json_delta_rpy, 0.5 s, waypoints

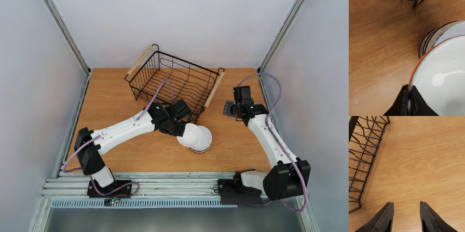R 327 -272 187, 58 -2 -81, -19 -97 -11, 28. L 213 -13 188, 24 -26 -93, -34 -93 17, 4. Camera -162 6 962, 50 -1 -86, -1 -100 0

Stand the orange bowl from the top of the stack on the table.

{"right": {"position": {"x": -133.1, "y": 91.1, "z": -2.8}, "rotation": {"roll": -3.1, "pitch": 22.5, "yaw": 0.6}}, "left": {"position": {"x": -30.7, "y": 201.8, "z": -8.3}, "rotation": {"roll": -2.2, "pitch": -1.4, "yaw": -0.6}, "grip": 0.00}}
